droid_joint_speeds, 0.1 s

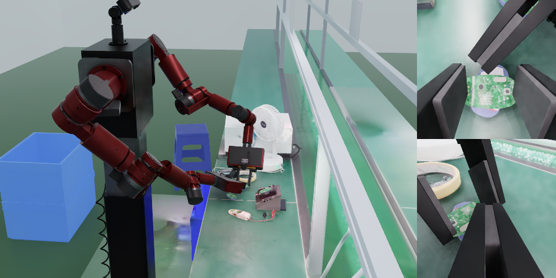R joints 133 -105 -17 27 -67 -23 -41, 468 56 24, 71 59 -38, 66 -75 7, 0. L joints -127 -105 132 -43 -47 64 67, 473 84 27, -6 -56 -83, -99 11 0, 38. Camera 516 -1774 893, -10 93 -34, 99 10 0

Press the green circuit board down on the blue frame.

[0.00, 0.00, 0.00, 0.00, 0.00, 0.00, 0.00, 1.00, 0.04, 0.09, 0.04, -0.30, 0.03, 0.15, -0.18, 0.23]
